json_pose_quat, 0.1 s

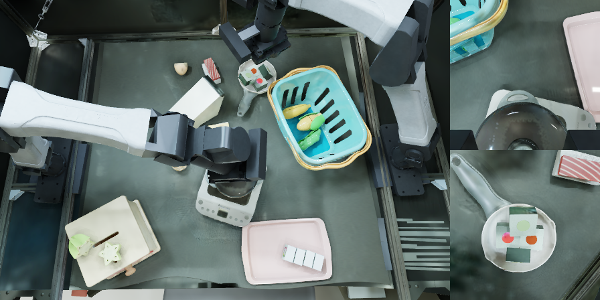R 283 -124 137, 3 7 -100, 85 52 6, 46. L -46 -13 120, -6 -58 -81, -100 10 0, 22. Camera -184 0 768, 28 1 -96, -2 -100 -1
{"right": {"position": [0.283, -0.124, 0.137], "rotation": [0.003, -0.489, -0.871, -0.037], "gripper": 0.046}, "left": {"position": [-0.046, -0.013, 0.120], "rotation": [0.229, 0.638, -0.705, 0.207], "gripper": 0.022}}

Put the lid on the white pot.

{"right": {"position": [0.283, -0.125, 0.137], "gripper": 0.047}, "left": {"position": [-0.045, -0.013, 0.120], "rotation": [0.228, 0.640, -0.704, 0.208], "gripper": 0.012}}
